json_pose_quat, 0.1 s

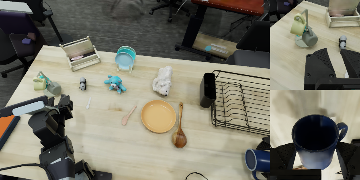R 161 -444 83, -3 25 -97, -100 2 4, 81. L 268 414 187, 85 45 -27, 47 -88 0, 29. Camera 11 49 758, 51 8 -86, 15 -99 0
{"right": {"position": [0.161, -0.444, 0.083], "rotation": [0.076, -0.692, 0.711, 0.101], "gripper": 0.081}, "left": {"position": [0.268, 0.414, 0.187], "rotation": [0.145, -0.773, -0.194, -0.587], "gripper": 0.029}}

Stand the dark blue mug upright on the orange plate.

{"right": {"position": [0.169, -0.391, 0.135], "rotation": [-0.014, -0.737, 0.673, 0.065], "gripper": 0.071}, "left": {"gripper": 0.030}}
